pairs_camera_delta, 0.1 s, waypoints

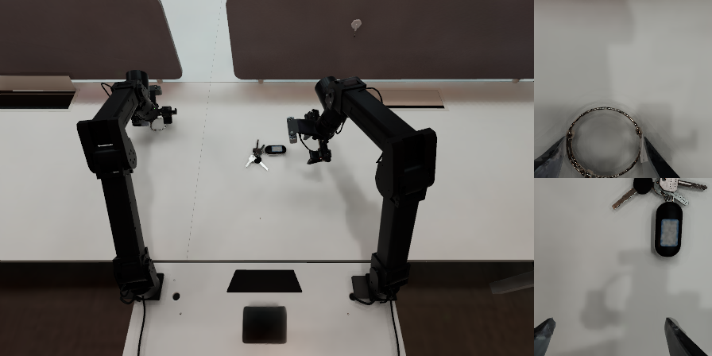R 124 -86 892, -34 49 80, -6 -86 50, 87. L -389 -195 1062, -5 17 98, 99 -9 6, 59. Camera 838, 0 -49 -87

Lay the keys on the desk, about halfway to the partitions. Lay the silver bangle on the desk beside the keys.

R: position x=+0 y=+0 z=+0 rotation rx=+0.1 ry=+0.3 rz=+0.0 grip=+1 | L: position x=+7 y=+0 z=-16 rotation rx=-1.3 ry=+0.3 rz=-0.3 grip=-5
